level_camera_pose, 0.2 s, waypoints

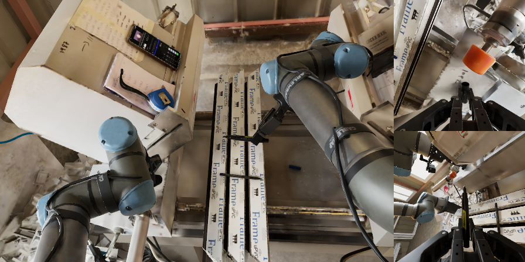R 71 701 518, -67 56 -49, 3 68 73, 15. L -257 781 471, -10 97 21, -90 0 -44, 15. Camera 1060, -10 78 62, 99 13 0
R518675380433556451503568573015 L436695368490597521410500456015

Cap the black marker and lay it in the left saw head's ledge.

R518675380433556451503568573000 L437691368490597521410500456000
